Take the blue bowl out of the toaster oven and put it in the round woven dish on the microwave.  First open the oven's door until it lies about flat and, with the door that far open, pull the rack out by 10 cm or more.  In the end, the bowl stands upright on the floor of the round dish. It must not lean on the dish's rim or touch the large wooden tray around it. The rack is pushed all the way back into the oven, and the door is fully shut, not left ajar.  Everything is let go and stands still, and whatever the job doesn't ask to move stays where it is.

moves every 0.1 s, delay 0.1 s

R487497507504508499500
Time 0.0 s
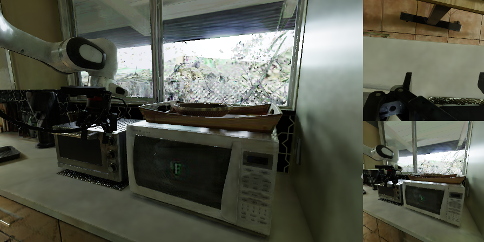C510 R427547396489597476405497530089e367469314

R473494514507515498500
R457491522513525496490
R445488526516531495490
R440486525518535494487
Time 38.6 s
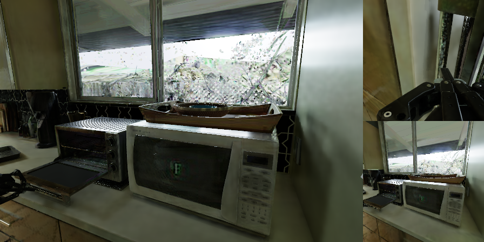C510 R351601415555557561524419554001e304539264

R498476499500496498525
R502473499500497497516
R506469502500498497529
R509467505500498496521
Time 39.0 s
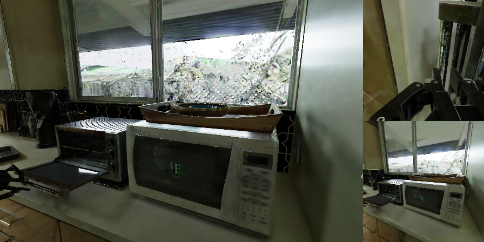C510 R348596415552558563524419554025e306539261

R511462509499498496513
R512458511498498496500
R513456514495498498500
R514455517492499499500
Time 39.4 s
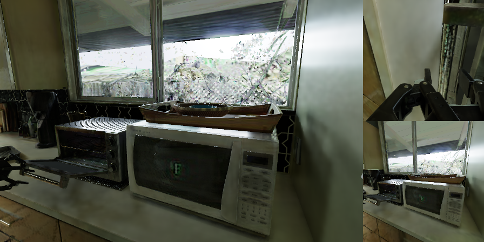C510 R349586417552558563524419554043e306537262

R516455523490499500500
R516455529489499501500
R517457536489499501500
R518461539488499502500
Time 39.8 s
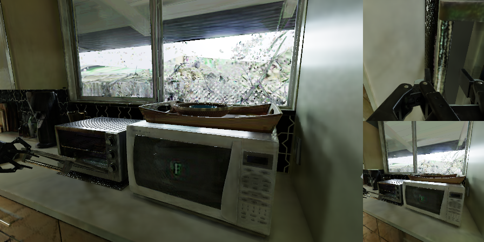C510 R352572422551563559525424560043e303532268

R518467542488499502500
R518472544487499503500
R517478544488499504500
R517482545488498504500
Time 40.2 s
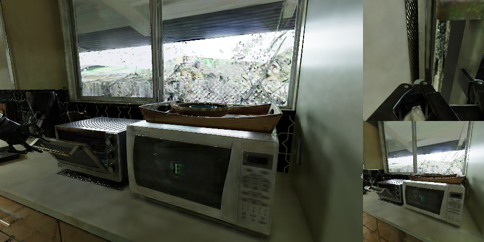C510 R357561431550568554527429565043e297524281

R515487542490498504500
R513491538491497503500
R511495533492497503500
R509498527493497503500
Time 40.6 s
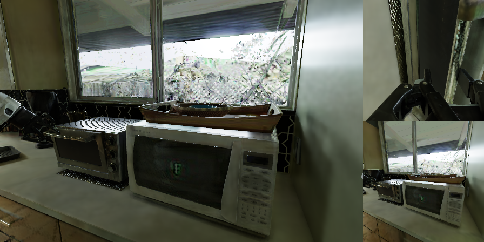C510 R362554444549573548529434570043e295514298

R505499518494497502500
R502500511495498502500
R497488497495498501500
R494476485494498501500
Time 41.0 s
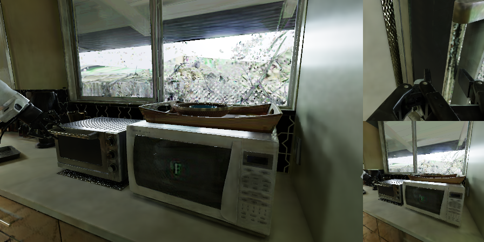C510 R363552449547575546530437572043e296510304

R492462477494498501500
R490454472495498501500
R492459475496498500500
R496468480497498499500
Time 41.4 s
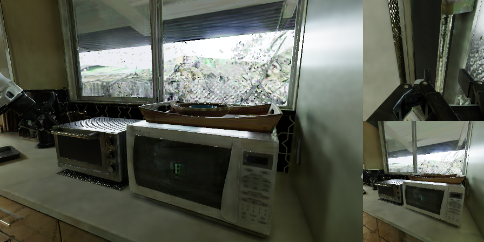C510 R359541443545578544531441574043e298509300

R501483489497499498500
R505494495497499498500
R508500499497499497500
R509502500498499497500
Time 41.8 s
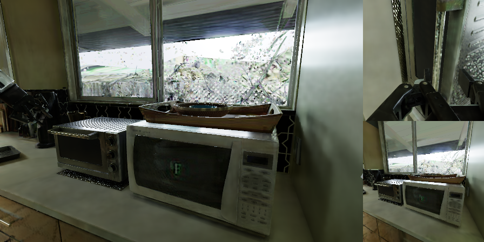C510 R357534439544579544531441575043e299509296

R509502500498499498500
R508502500498499498500
R508502500
R507502500
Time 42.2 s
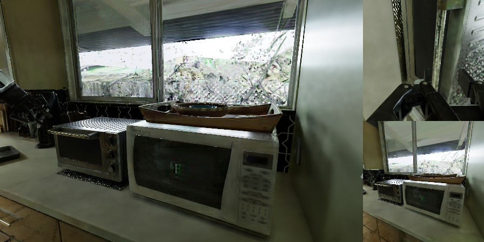C510 R358534439544578543530441575043e299509296

R505502501
R502502501
R500502501
R499502501
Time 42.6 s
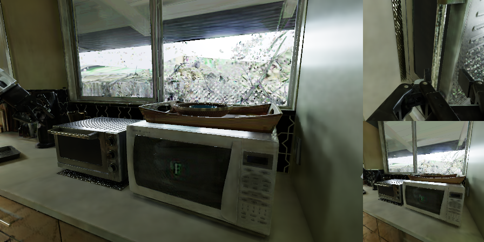C510 R359534439545578543529442576043e299509297

R498502501
R498502501
R498501501
R498501501
R498501501
R498501501
R498501501
R498501501
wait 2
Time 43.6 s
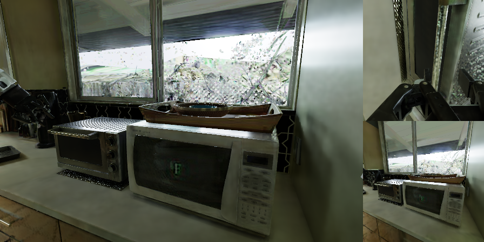C510 R359535439545579542529442576043e299508297

hold
hold
hold
hold
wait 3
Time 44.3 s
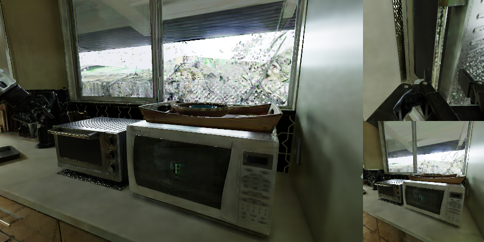C510 R359535439545579543529442576043e299508297

hold
hold
hold
hold
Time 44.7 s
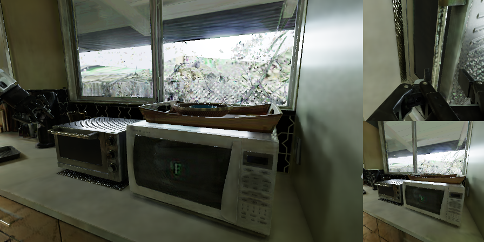C510 R359535439545579543529442576043e299508297

hold
hold
hold
hold
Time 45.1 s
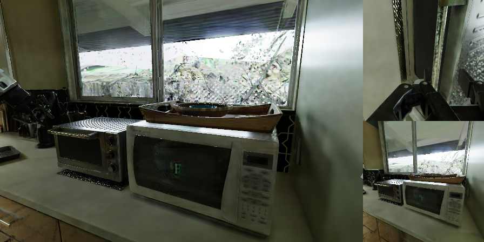C510 R359535439545579543529442576043e299508297

done
